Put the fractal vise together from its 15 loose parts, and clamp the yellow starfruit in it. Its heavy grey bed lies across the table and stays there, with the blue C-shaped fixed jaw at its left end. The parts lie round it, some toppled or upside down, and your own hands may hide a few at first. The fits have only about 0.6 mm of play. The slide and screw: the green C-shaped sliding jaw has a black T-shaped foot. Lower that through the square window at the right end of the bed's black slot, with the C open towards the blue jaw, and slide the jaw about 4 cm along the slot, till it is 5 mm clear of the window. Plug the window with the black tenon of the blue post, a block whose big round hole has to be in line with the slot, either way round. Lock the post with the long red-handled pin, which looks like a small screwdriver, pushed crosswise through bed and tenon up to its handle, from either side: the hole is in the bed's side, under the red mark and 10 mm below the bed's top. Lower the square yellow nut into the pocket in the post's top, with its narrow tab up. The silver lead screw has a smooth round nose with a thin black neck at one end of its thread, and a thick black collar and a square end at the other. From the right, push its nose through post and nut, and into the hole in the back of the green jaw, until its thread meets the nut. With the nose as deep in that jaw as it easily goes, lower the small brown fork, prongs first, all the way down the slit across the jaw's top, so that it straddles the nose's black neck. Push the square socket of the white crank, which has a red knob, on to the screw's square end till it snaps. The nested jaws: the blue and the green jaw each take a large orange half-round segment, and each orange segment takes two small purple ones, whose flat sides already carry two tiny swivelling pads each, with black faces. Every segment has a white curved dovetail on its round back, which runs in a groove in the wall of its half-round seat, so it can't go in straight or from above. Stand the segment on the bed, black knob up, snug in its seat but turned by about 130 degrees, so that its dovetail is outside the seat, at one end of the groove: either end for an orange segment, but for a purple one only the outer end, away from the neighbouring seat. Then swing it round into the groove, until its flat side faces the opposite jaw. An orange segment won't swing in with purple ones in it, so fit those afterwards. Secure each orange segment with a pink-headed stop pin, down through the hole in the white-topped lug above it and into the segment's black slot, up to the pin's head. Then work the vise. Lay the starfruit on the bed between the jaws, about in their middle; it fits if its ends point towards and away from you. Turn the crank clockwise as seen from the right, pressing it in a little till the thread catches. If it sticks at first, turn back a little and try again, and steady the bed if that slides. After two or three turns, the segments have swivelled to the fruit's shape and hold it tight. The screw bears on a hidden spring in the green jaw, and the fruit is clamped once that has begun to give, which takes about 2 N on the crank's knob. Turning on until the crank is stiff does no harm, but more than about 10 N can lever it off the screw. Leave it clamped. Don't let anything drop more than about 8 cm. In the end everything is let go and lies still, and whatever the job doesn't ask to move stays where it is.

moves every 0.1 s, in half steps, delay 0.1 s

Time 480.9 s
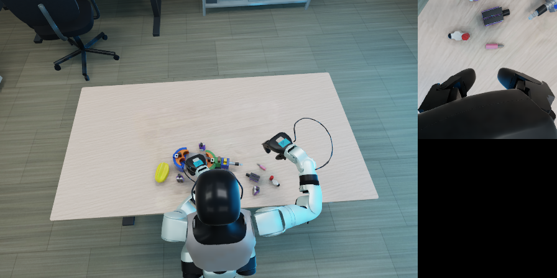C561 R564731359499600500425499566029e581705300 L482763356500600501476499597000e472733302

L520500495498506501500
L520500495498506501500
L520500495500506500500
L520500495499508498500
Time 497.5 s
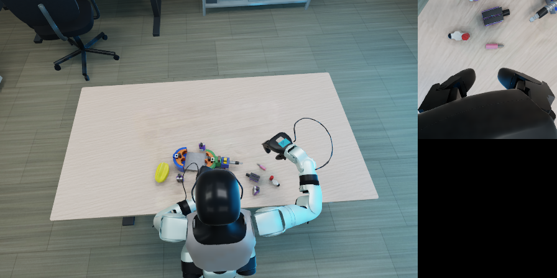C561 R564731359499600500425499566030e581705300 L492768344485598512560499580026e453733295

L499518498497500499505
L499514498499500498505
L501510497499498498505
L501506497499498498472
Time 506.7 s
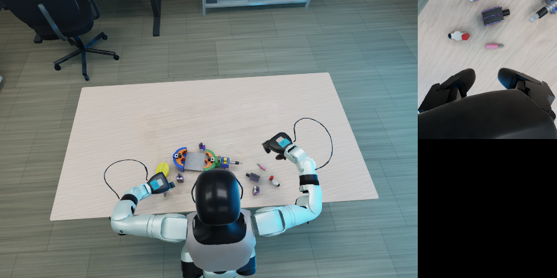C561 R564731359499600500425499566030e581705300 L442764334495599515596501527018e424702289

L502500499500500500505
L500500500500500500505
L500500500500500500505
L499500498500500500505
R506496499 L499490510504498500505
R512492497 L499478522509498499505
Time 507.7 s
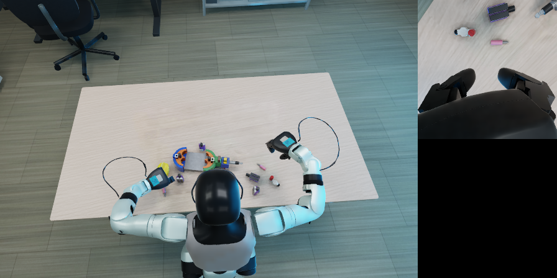C561 R568728358499600500425499566030e582702299 L442759341495597525595497530018e424701289

R541464486 L498456565533490496505
R534470491 L499464552526492496505
R528474492 L498462553527490495505
R528472492 L494456558532488494505
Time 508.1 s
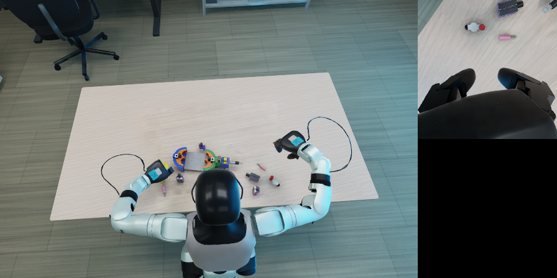C561 R574723356499600500425500566030e584698299 L441753350495592539594491534018e424701291

R528474492 L496458554529490494505
R520482495 L493450554532490494513
R514486496 L490442556534488493513
R512488497 L493448549531490493511
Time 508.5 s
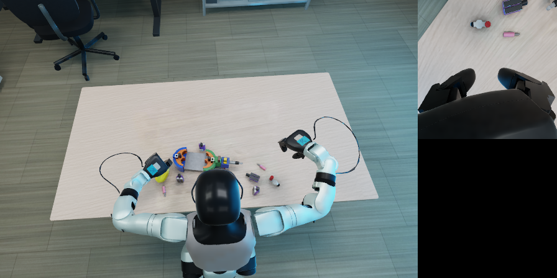C561 R579719355499600500425499566030e584696299 L440746358494584554591483537021e425702292

R507492496 L489442547531488493509
R503496498 L486434546532486492507
L489438542531488493506
L488434541532488492506
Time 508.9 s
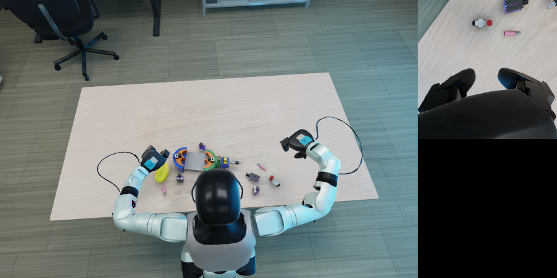C561 R580718355499600500425499566030e584695299 L438737366492574566588473540025e425703293

L484430543535486492505
L488444533526490493505
L485440528528488492505
L479430527531486490505
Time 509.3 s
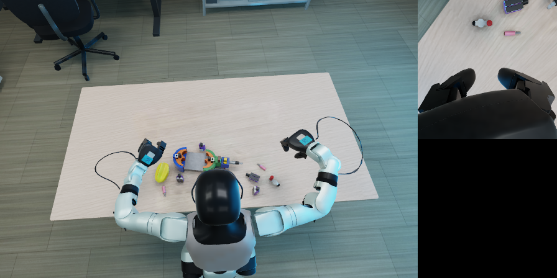C561 R580718355498600500425499566030e584695299 L435728372489563577584464541026e426703294

L481436523530488491505
L480434522530486491505
L474426523534484491505
L479434520530486491505
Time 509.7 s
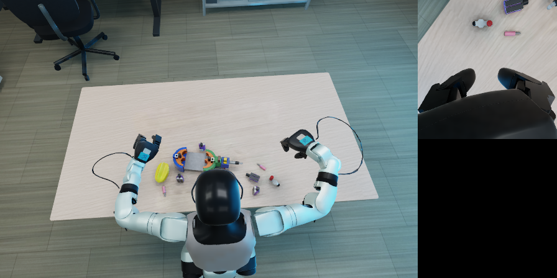C561 R580718355498600500425499566030e584695299 L431719375485551585578454542026e426704295

L476434517531486490505
L470428516533484489505
L477440512527486490505
L473442505527486490505
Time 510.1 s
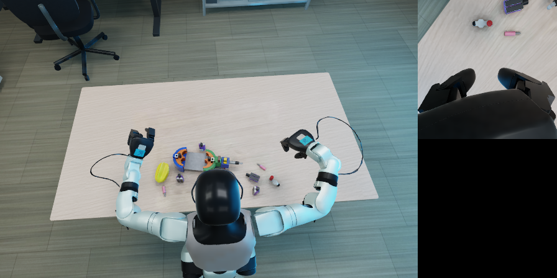C561 R580718355498600500425499566030e584695299 L427709378479538590572443540026e426705296

L467436499530484488505
L457426496537480484505
L452420494539476483505
L467444497529484489505
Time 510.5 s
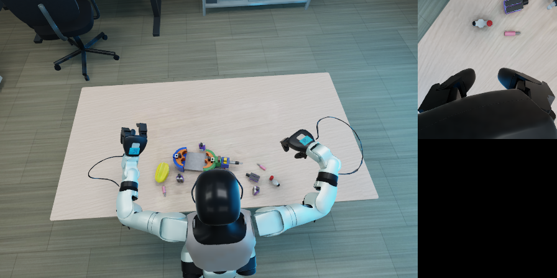C561 R580718355498600500425499566030e584695299 L420699378472524593563432537026e427705297

L467446492529484489505
L462444488529482487505
L451438481535476481505
L446442474537474480505
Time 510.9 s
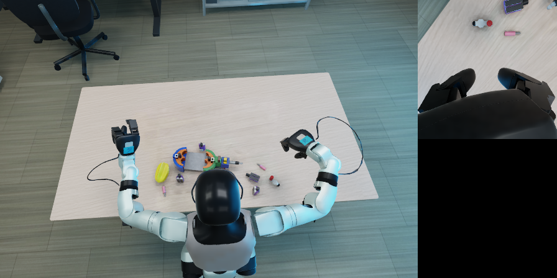C561 R580718355498600500425499566030e584695299 L414691377462512592554422532026e428706298

L443450469537472480505
L444452466535472481505
L446458465532474480505
L448464466531476481505
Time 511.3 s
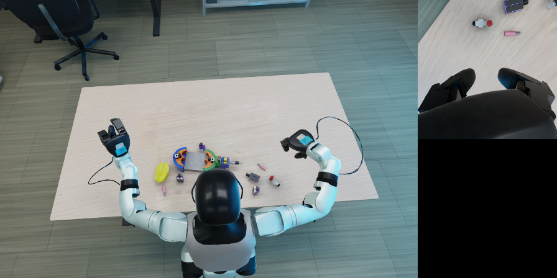C561 R580718355498600500425499566030e584695299 L403683371448500585538411524026e429708299

L453476466528476480505
L459484469523478481505
L469492472520482483505
L483490484514490492505
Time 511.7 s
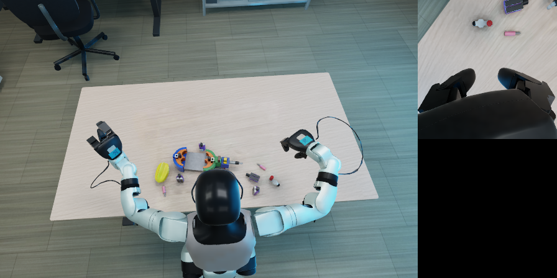C561 R580718355498600500425499566030e584695299 L395681366436496576524404515026e430709300

L488494488510492494505
L491494489509494495505
L491496489510494494505
L494496490509494495505
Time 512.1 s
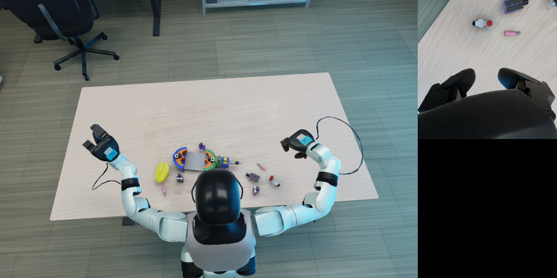C561 R580718355498600500425499566030e584695299 L391681363431495572517402511026e430710301

L495498491507494496505
L495494491508494497505
L495496491507496496505
L498496497505498497505
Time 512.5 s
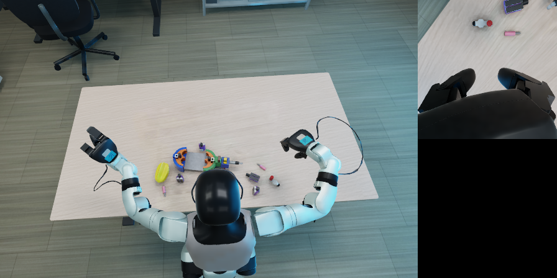C561 R580718355498600500425499566030e584695299 L388681360427496568513401507026e431710301

L503494501504500500505
L507496503503502501505
L508496505502502503505
L509494504502502503505
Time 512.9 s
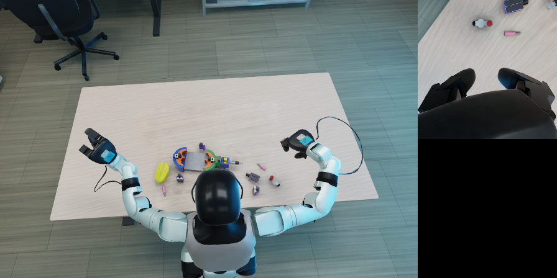C561 R580718355498600500425499566030e584695299 L387681359426496567510401506026e431710302

L510494505500502504505
L509494504499502503505
L508496505499502503505
L504496502501500502505
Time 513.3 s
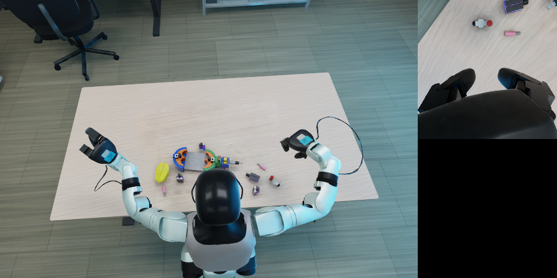C561 R580718355498600500425499566030e584695299 L388681360426495567511401505026e431710302

hold
hold
hold
L482508483506490491500
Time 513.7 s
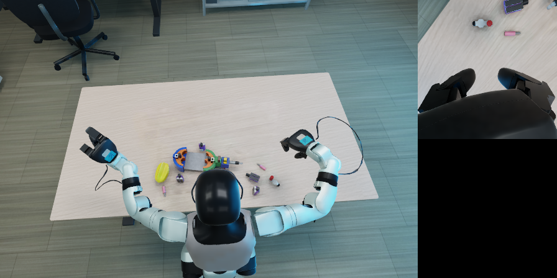C561 R580718355498600500425499566030e584695299 L388680360426495567512401505026e431710302

L464516468513480480500
L455526457518474472500
L457534456521474469500
L463542455519474467500
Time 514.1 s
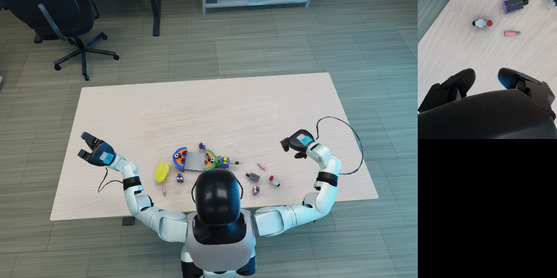C561 R580718355498600500425499566030e584695299 L384684355419498559501400499026e433712303

L465548456518472465500
L468554456516472464500
L469556458516472464500
L479564462513474464500
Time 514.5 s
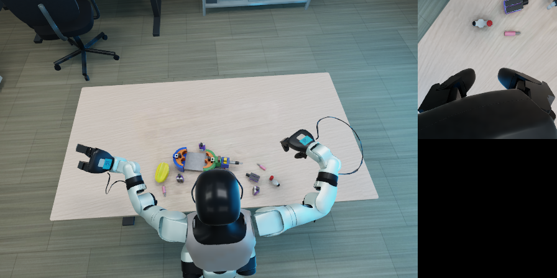C561 R580718355498600500425499566030e584695299 L378692348411510545482402487026e436714305

L488572465512474462500
L497578469509476461500
L501578471508476460500
L500550481505484474500
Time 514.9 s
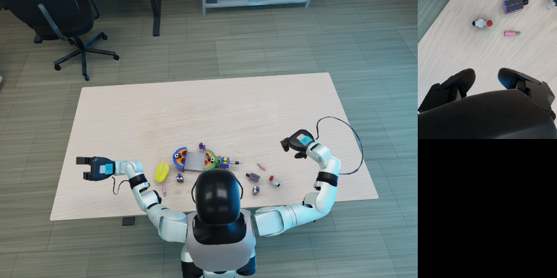C561 R580718355498600500425499566030e584695299 L376705342410528532464410477026e439716308

L505550485503486475500
L510556486502486473500
L523572488502484466500
L529574489500486465500
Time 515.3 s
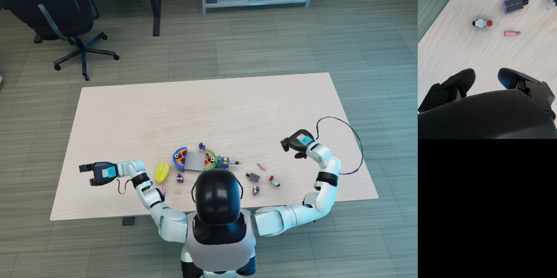C561 R580718355498600500425499566030e584695299 L377715338413543524451418470026e442717310

L524556492499490475500
L527552495499490475500
L533558496498490471500
L529552498498492473500
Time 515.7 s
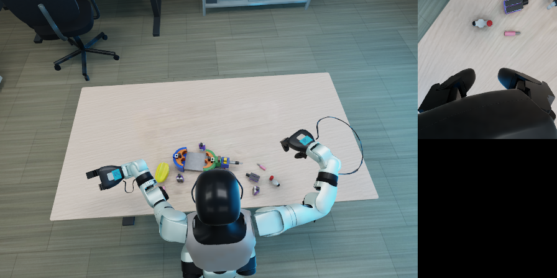C561 R580718355498600500425499566030e584695299 L382726336421558517440428466026e445719311

L534552498498492473500
L543554501497492472500
L542550503496494474500
L543546501493496474500
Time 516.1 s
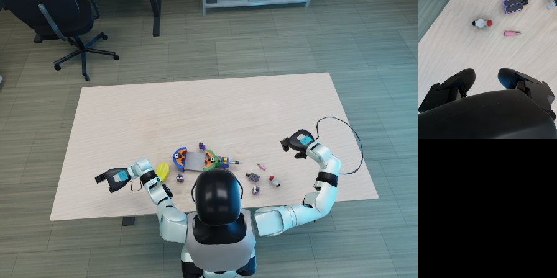C561 R580718355498600500425499566030e584695299 L388737335432572511430439463026e449720313

L550548502494496471500
L546540507495498477500
L549536507495498477500e532498518
L555536506493498474500e535494518
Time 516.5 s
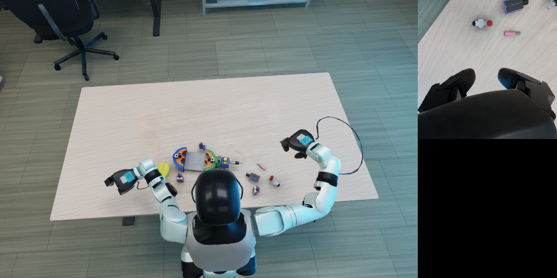C561 R580718355498600500425499566030e584695299 L396745334444583507422450462026e453720315

L553534502490498476500
L554526500489498474500
L566524504489500471500
L563518506490502476500
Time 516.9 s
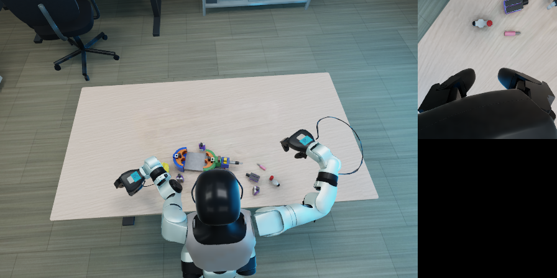C561 R580718355498600500425499566030e584695299 L406752334460591501415463461027e458719318

L564514505490504476500
L569512505489504474500
L563510503488504477500
L561512495486504478500
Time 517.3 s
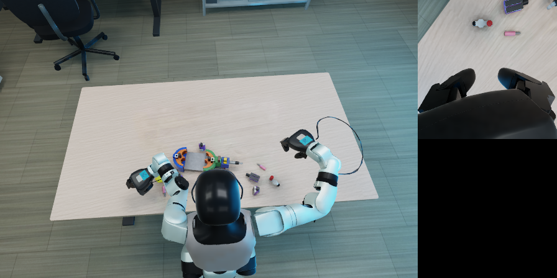C561 R580718355498600500425499566030e584695299 L419756335477597497410477463027e465717320

L566516497485506476500
L559512501487508480500
L549514500488506484500
L543514504492508486500
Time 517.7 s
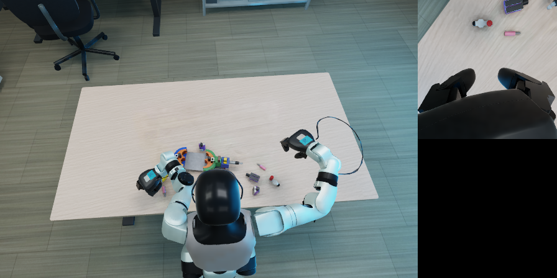C561 R580718355498600500425499566030e584695299 L430759333492599489407489465027e471714323

L542514507493508488500
L536512508495508489500
L531508509496508490500
L522504510499508494500
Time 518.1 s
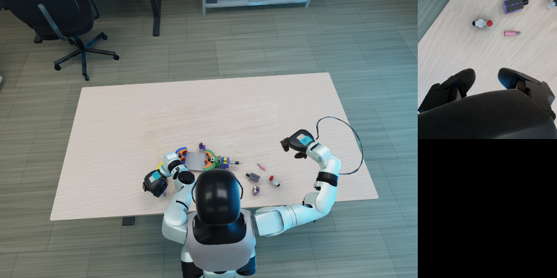C561 R580718355498600500425499566030e584695299 L436762332501599484406495467027e472713323

L518502510501506497500
L512502512500506500500e505484509
L513502513499506498500e505482509
L511504510499508498500
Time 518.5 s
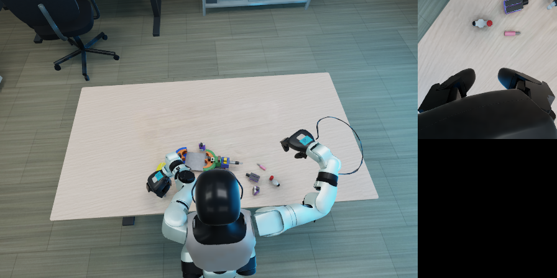C561 R580718355498600500425499566030e584695299 L440764332505598483406499467027e473712324

L508506505497508499500
L505502509501508502500
L503500508
L501496509e502490503
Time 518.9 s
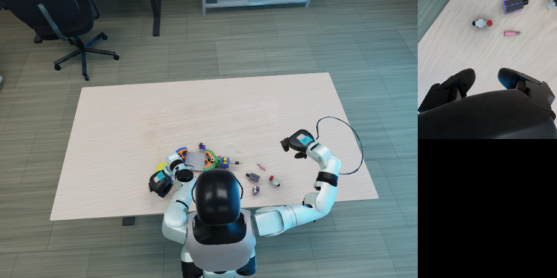C561 R580718355498600500425499566030e584695299 L442765332507598481405501469027e473711324

L498494508e500490504
L496494509500504504500
L496494509500504504500
L496494512502504503500
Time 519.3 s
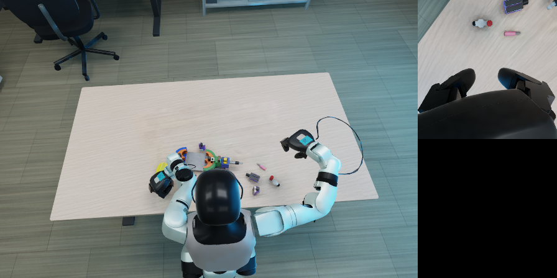C561 R580718355498600500425499566030e584695299 L442766332507598481405500468027e473711325

L499494510
L500496507
L499498506
hold
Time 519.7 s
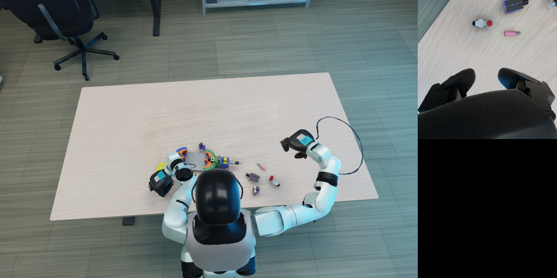C561 R580718355498600500425499566030e584695299 L442765333506598482405500470027e473710325

hold
hold
hold
hold
hold
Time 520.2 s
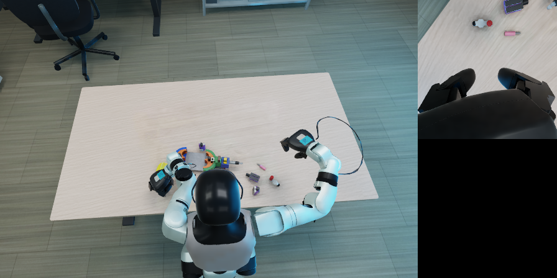C561 R580718355498600500425499566030e584695299 L442765333505598482405500470027e473710325

hold
L500504500500502500500
L502510499500504500500
L501518497500506500500
L501522494
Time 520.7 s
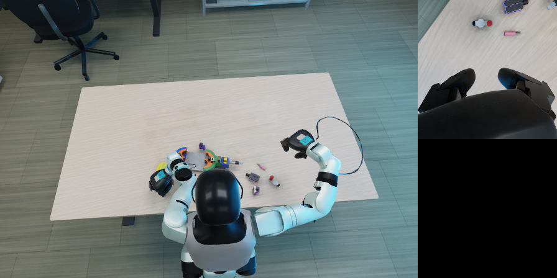C561 R580718355498600500425499566030e584695299 L442766334505598482404500471027e473710325

L502522496
L503518498500504500500
L502518496
L501518494
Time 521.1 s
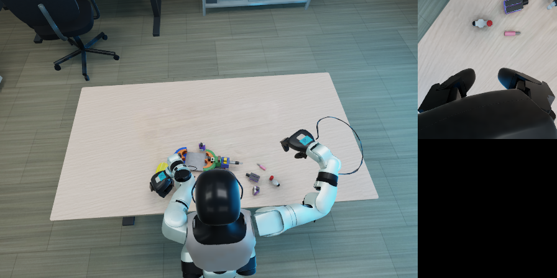C561 R580718355498600500425499566030e584695299 L442769333504598482404500473027e472712324

L504518495
L501514494
L504512495
L501508494499498498471
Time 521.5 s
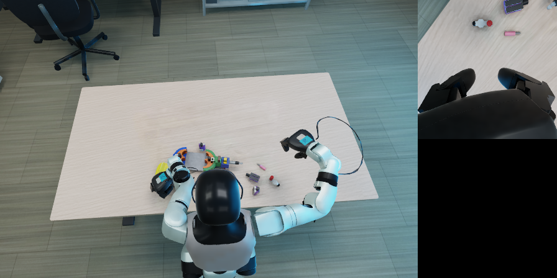C561 R580718355498600500425499566030e584695299 L442771333504598483403499474027e471713324

L501506494499498498471
L501504494499500498481
L501504494497500499492
L501504494497500499492
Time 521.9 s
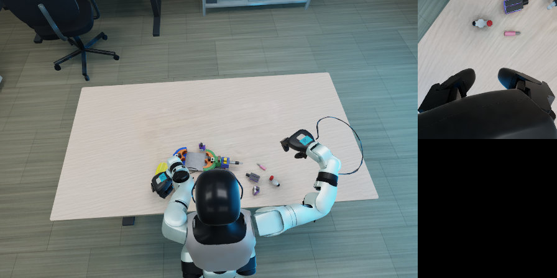C561 R580718355498600500425499566030e584695299 L442771333504598483403500474011e470713323

L501504494497500499493
L502502496
L501502497
L502502496
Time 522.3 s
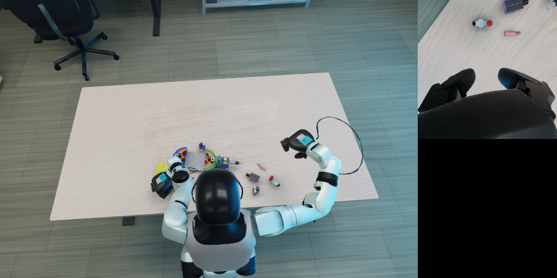C561 R580718355498600500425499566030e584695299 L442771333504598482403499474011e470713323

hold
hold
hold
hold
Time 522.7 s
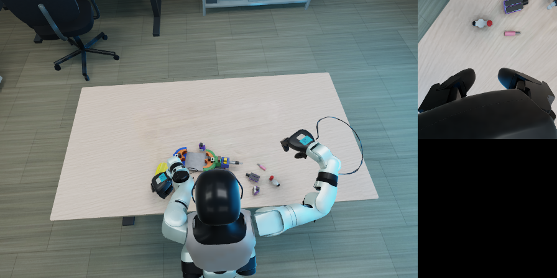C561 R580718355498600500425499566030e584695299 L442771333504598482403499474011e470713323

hold
L502494499
L500484500
L491450505506498501493
L481418512512498504493
L456392525523494514493
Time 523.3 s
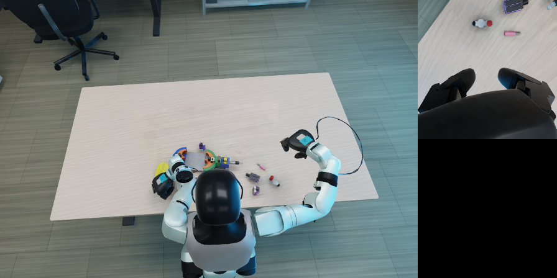C561 R580718355498600500425499566030e584695299 L444769332510598484404505473011e474712323

L440386540526486524493
L452418537521488522493
L475456520512494512493
L485480507503500508493
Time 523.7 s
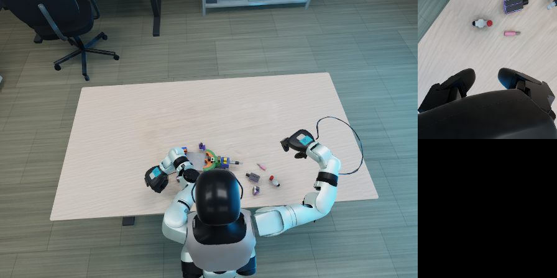C561 R580718355498600500425499566030e584695299 L438756337504600496406503467011e477710324

L488484507503502508493
L487484506503502508493
L488484507503500508493
L490486506501502506493
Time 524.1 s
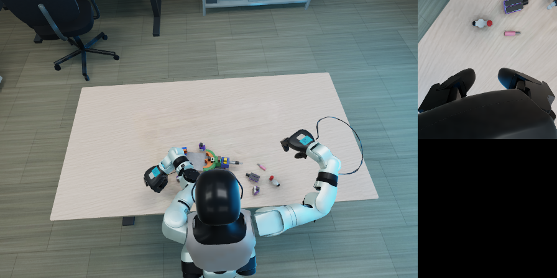C561 R580718355498600500425499566030e584695299 L438755337503600496406502467011e477710324

L495492503
L498496501
L496496500
hold
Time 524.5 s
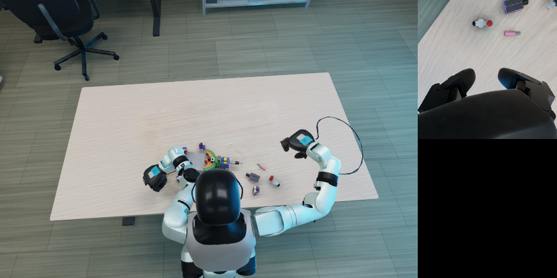C561 R580718355498600500425499566030e584695299 L437754338502600497406501467011e477709325

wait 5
L497498499
L496498498
L496498498
L496498498
L498498497
L498498497
L498498497
hold
L498498497
hold
L499490498
L498482501498498504493
L498484501
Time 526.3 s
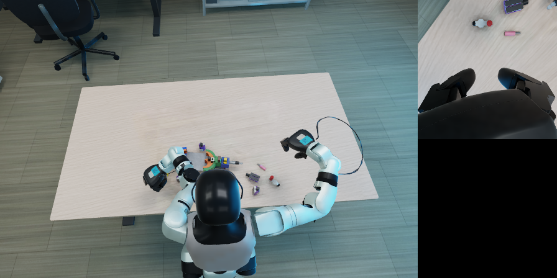C561 R580718355498600500425499566030e584695299 L437753338501600497406500467011e477709325

L496490500
L494494499
L496494500
L496494500
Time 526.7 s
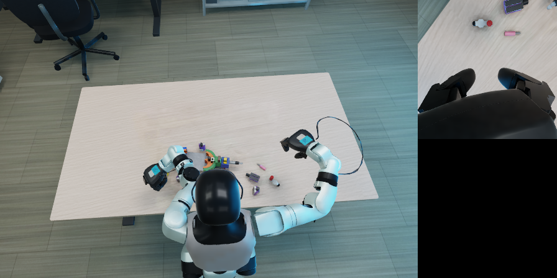C561 R580718355498600500425499566030e584695299 L437752338501600497406500466011e477708325

L496494500
L496494500
L496494500
L497496499
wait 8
L497498499
L497498499
L497498499
L496498498
L496498498
L496498498
hold
hold
L489496497503496501493
L482494497507490500493
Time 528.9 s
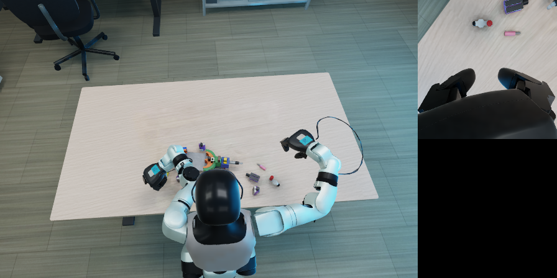C561 R580718355498600500425499566030e584695299 L437752338501600497406500466011e477707326

L463488497514482500493
L449484497522478501493
L434482496530476503493
L428480498534476505493
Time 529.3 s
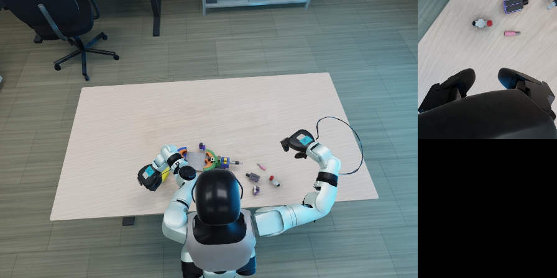C561 R580718355498600500425499566030e584695299 L431751338502600507410504456011e473707326

L423478498539480509493
L419474498540482511493
L419476498537488515493
L417476499537490517493
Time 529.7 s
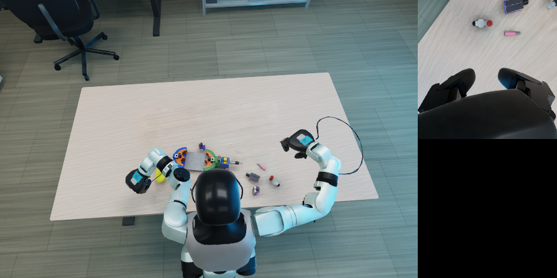C561 R580718355498600500425499566030e584695299 L418748338496596528416512447011e467710325

L418480501538494519493
L422484511545498517493
L455498526541502505493
L462506542550510502493
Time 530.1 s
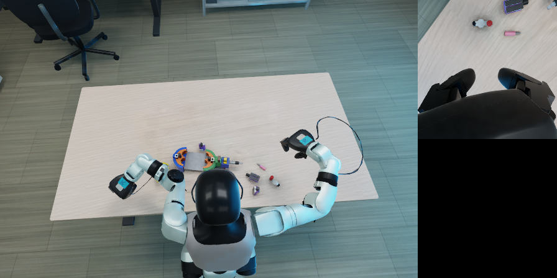C561 R580718355498600500425499566030e584695299 L402742332477591535418501443011e461711324

L458510550560514503493
L443502549567520510493
L442496555568524512493e464526473
L451490558565528514493e469526472
